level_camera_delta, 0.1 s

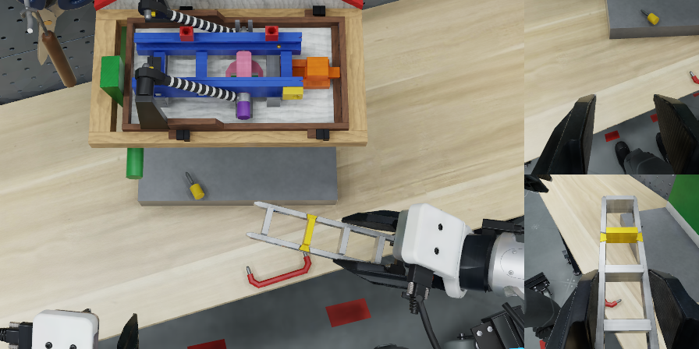R 82 659 113, -89 41 21, 23 0 97, 35. L -146 684 42, 11 66 74, 99 -6 -10, 41. Camera 791, 0 96 26, 100 0 0

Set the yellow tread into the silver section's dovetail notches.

R521454512502493502465 L465474488506501506501
